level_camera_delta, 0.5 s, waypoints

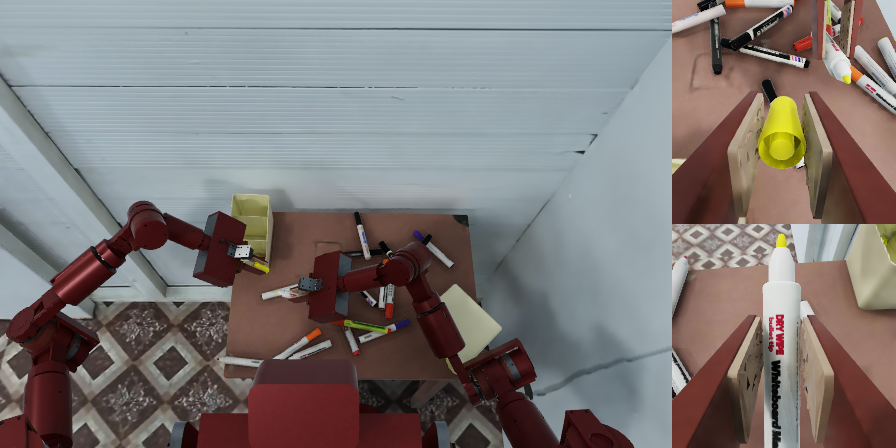R -72 1171 395, -74 67 5, 8 1 100, 16. L -155 1128 446, 71 70 -9, -13 1 -99, 16. Camera 1282, 1 90 44, 100 -1 0

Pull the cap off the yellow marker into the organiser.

R461526444502469468484 L466520552514491565484
